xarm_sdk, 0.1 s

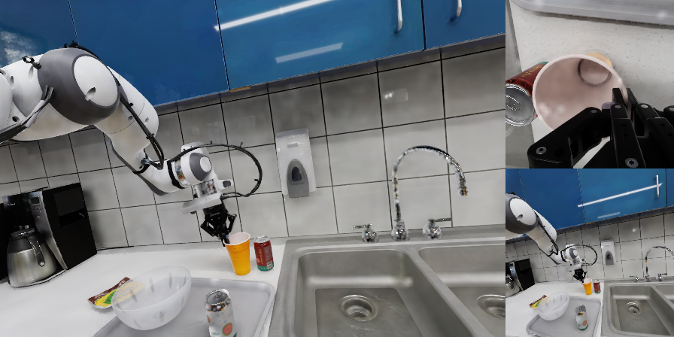R 684 -63 108, -1 -17 -99, 1 99 -17, 8. Camera -64 -371 430, 97 23 -11, 21 -97 -15
arm.set_servo_cartesian([684.5, -63.0, 108.2, -170.1, -0.5, 179.6])
arm.set_gripper_position(77)

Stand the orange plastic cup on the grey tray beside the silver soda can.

arm.set_servo_cartesian([675.8, -62.5, 128.0, -170.2, -0.4, 179.8])
arm.set_gripper_position(0)
